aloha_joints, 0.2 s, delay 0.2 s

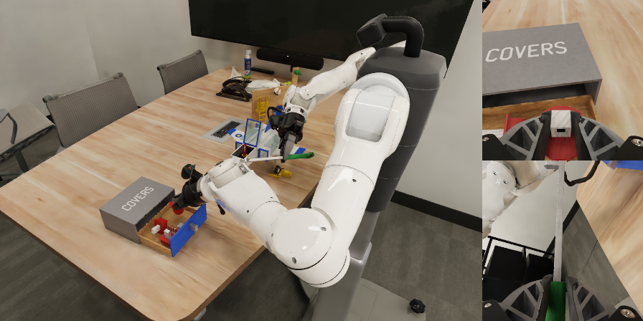R joints -30 -30 3 -121 114 37 10, 227 49 203, -21 90 -39, 46 -26 -85, 14. L joints 90 -25 -65 -114 -72 23 31, 472 293 102, 79 -5 -61, -9 -100 -3, 16. Camera -65 823 744, 42 -71 -56, -86 -51 0
[1.566, -0.440, -1.128, -1.991, -1.258, 0.407, 0.542, 0.19, -0.527, -0.532, 0.045, -2.120, 1.993, 0.645, 0.173, 0.17]

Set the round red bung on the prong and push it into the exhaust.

[1.408, -0.267, -1.170, -1.967, -1.343, 0.736, 0.261, 0.00, -0.527, -0.532, 0.045, -2.120, 1.993, 0.645, 0.173, 0.00]
